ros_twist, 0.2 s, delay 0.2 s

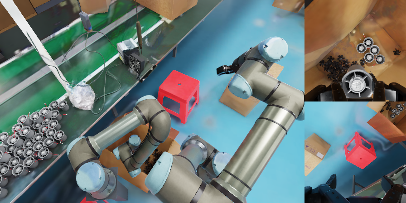R 372 -366 1150, 48 -3 -88, 1 100 -3, 88. L 254 127 355, -1 0 -100, 98 21 -1, 52. Camera -157 32 1779, 54 -3 -84, -8 -100 -1

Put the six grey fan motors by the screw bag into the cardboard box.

right_twist: {linear: {x: 0.000, y: 0.000, z: 0.000}, angular: {x: 0.00, y: 0.00, z: 0.00}}
right_gripper: {position: 0.088}
left_twist: {linear: {x: -0.002, y: 0.000, z: 0.000}, angular: {x: 0.00, y: 0.00, z: 0.00}}
left_gripper: {position: 0.070}
